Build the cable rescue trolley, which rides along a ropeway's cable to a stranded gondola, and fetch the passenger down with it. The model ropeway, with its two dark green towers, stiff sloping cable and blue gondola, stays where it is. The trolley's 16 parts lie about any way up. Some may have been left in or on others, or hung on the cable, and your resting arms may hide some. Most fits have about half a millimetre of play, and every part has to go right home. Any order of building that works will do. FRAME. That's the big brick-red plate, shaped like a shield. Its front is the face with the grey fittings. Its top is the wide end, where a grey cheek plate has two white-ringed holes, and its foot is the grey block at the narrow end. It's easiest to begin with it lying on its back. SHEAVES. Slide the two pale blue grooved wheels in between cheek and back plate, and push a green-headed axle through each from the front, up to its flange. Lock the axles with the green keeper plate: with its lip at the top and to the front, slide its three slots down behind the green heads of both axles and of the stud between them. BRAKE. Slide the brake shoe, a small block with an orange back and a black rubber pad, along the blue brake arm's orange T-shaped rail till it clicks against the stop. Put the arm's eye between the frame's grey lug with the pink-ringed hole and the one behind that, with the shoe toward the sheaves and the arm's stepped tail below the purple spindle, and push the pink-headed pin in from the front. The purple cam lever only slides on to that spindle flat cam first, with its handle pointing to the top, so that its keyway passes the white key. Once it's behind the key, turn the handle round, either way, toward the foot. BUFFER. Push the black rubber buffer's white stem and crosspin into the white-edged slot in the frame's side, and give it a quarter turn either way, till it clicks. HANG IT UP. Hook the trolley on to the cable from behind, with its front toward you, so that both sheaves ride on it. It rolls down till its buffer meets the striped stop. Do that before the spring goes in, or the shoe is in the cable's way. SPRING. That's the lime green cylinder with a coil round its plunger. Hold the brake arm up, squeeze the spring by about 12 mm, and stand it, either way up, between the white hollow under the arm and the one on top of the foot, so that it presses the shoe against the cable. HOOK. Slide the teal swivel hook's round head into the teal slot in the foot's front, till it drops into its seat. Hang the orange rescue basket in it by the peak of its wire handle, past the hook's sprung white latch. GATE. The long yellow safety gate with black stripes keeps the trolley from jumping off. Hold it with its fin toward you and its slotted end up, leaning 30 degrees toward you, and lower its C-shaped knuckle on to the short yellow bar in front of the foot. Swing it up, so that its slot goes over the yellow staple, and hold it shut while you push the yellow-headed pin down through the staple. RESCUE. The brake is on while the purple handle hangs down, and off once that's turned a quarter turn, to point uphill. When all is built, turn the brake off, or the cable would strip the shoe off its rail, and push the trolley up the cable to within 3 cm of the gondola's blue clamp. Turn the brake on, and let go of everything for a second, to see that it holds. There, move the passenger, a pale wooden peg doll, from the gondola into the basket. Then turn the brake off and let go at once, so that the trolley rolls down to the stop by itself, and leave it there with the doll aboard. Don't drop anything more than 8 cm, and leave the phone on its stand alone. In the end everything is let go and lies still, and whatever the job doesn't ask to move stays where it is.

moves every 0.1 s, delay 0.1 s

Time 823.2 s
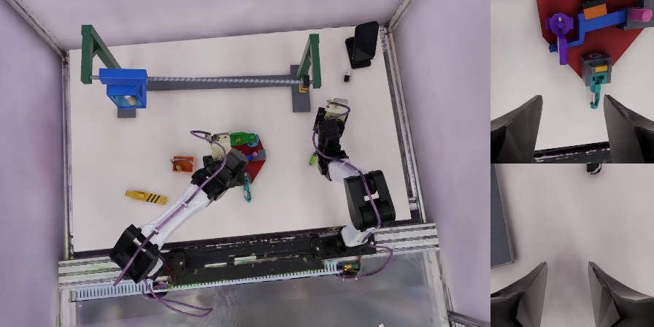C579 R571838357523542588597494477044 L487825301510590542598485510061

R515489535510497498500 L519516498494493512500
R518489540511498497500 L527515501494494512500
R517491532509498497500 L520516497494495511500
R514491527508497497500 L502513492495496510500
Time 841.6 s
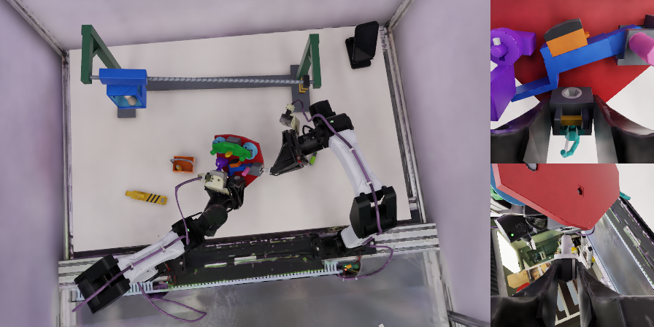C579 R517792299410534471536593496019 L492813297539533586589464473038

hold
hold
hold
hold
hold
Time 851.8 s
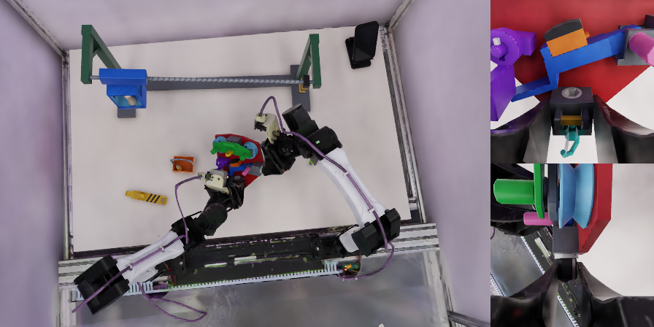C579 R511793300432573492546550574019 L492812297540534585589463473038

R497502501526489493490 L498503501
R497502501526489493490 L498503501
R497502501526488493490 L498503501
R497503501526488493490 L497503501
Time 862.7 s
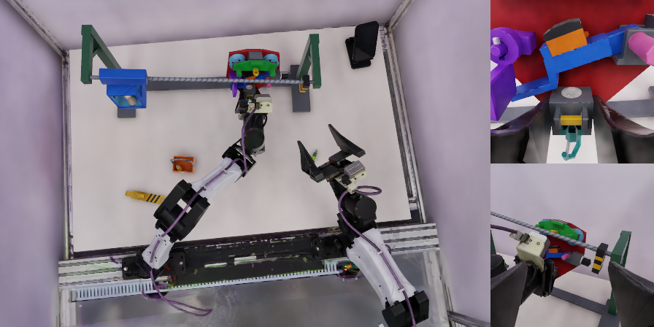C579 R541755316456457579587500549086 L500796364494494600599515507038

L513473489518506501490
L513474484518507501490
L511482485514507501490
L513491487509507502490
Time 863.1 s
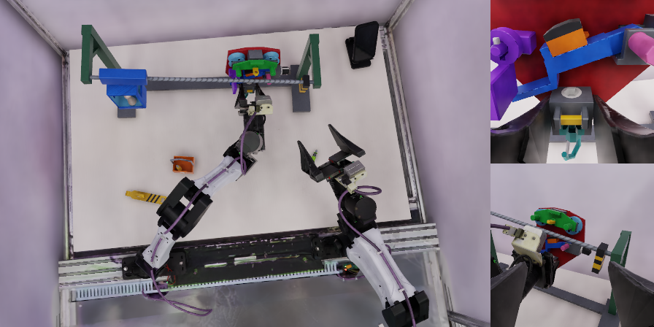C579 R541755316456457579587500549086 L499789364493478597599513510038

L515496490505507502490
L515500492503507503490
L515503493502508504490
L515504494501508504490
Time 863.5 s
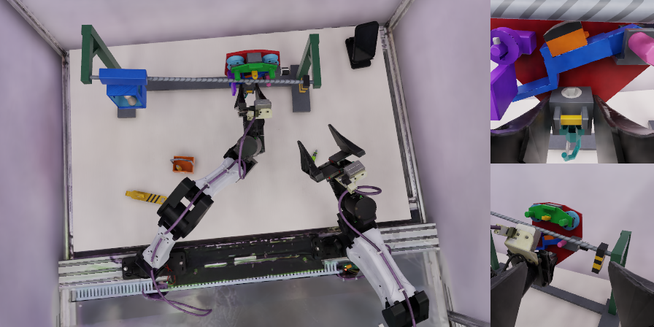C579 R541755316456457579587500549086 L499786363493475597599512510038

L514505494501507504490
L512503496501506503490
L507500498501504501490
L502499500
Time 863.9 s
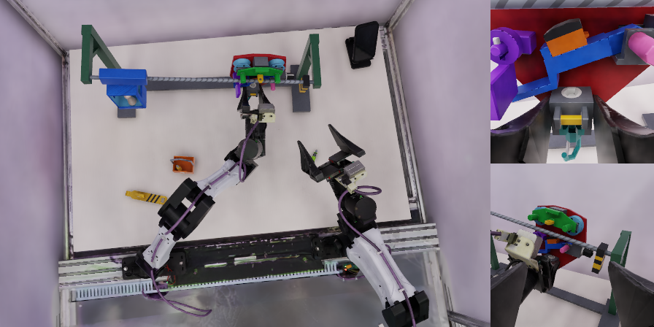C579 R541755316456457579587500549086 L503788361501474597599516504038

L498499501
L496499501
L496499501
L496499501
L496500501
L497499498
L498498495501499499490
L499497492502499499490
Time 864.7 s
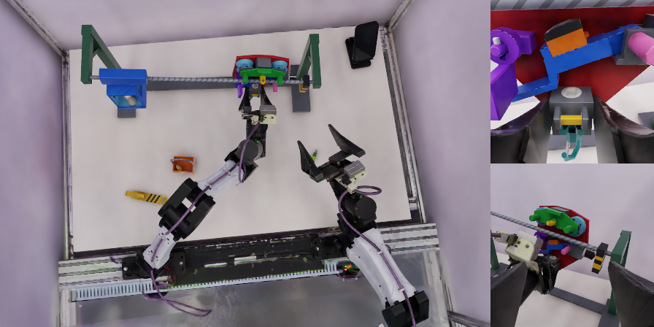C579 R541755316456457579587500549086 L504788361502474597599516503038

L499494490504498498490
L500492492504498498490
L501491490504498498490
L502493489503499499490
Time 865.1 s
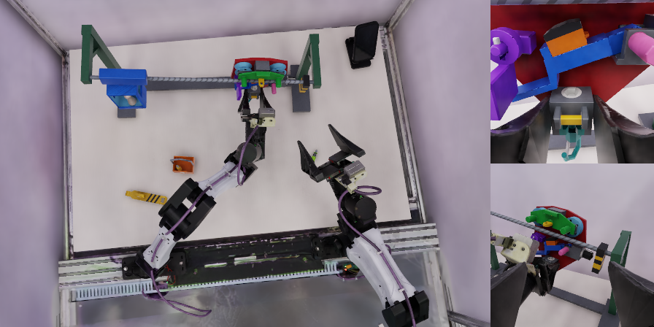C579 R541755316456457579587500549086 L503788359501471596599514503038

L501497491
L501498491502498500490
L501496490
L500495492
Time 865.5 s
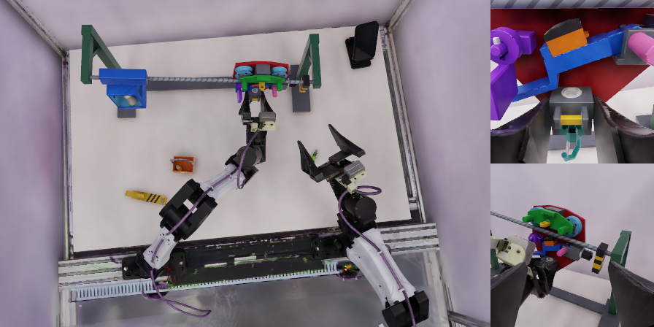C579 R541755316456457579587500549086 L504787357501469595599514504038

L501498494
L500499496
L500499497
L500500497
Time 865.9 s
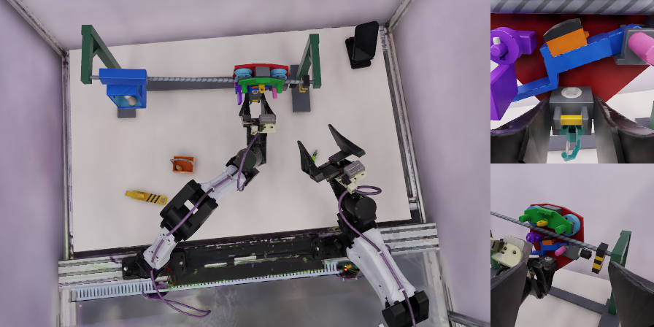C579 R541755316456457579587500549086 L504786356500467594599513505038

L501500498
L501499498
L501499498
hold
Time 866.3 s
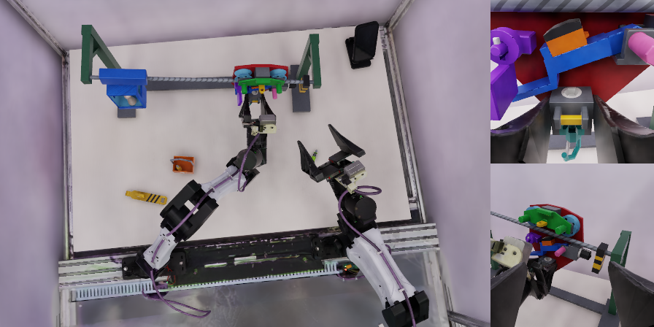C579 R541755316456457579587500549086 L504786356499468595599513505038

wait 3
L501501500501501500490
L502503500
L504505500501502501490
L505506501
L506508501502502501490
L507510501502503501490
L507510501502503501490
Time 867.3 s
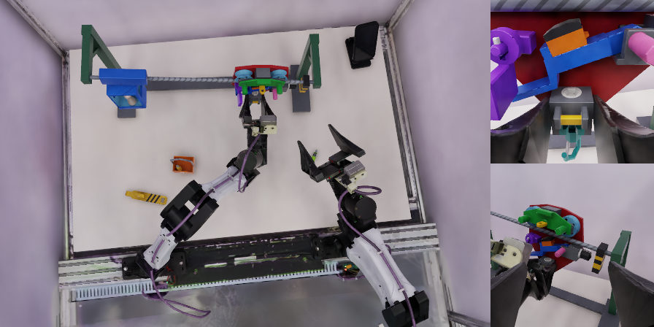C579 R541755316456457579587500549086 L504786355499467595599513506038

L508510501501503501490
L507508501501503501490
L507506501501503501490
L507506501501503501490
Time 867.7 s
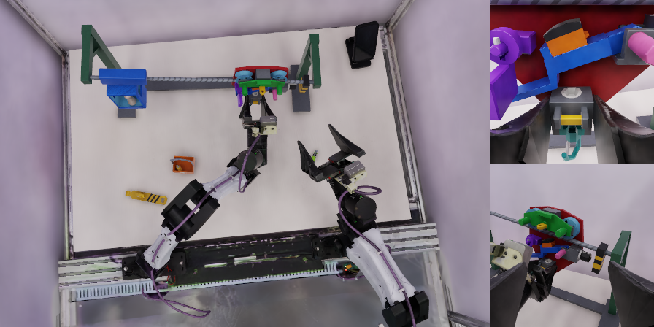C579 R541755316456457579587500549086 L504787355499467594599513506038

L507506501501503501490
L507506501501503501490
L506504500
L503502500
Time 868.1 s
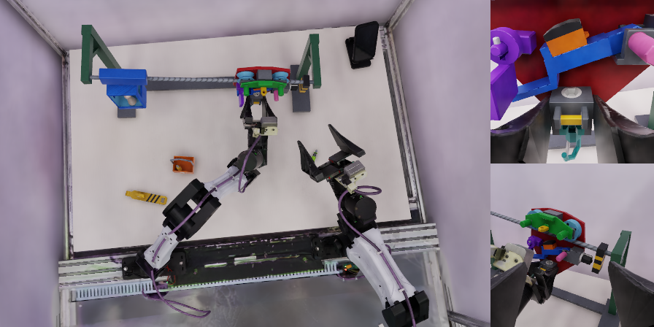C579 R541755316456457579587500549086 L505788355501466594599514504038

L502502500
L501502500
L501502500
L501502500
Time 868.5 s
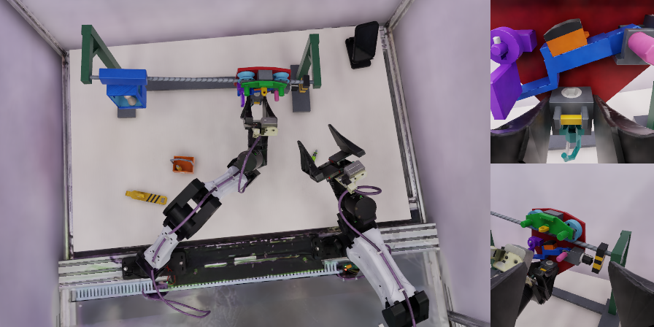C579 R541755316456457579587500549086 L505788355501466594599514504038

L501502501
hold
hold
L501502500
L501502500
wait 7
L501501500500500501514
L501501500500500501508
L501501500500500501508
L498507502497498502500
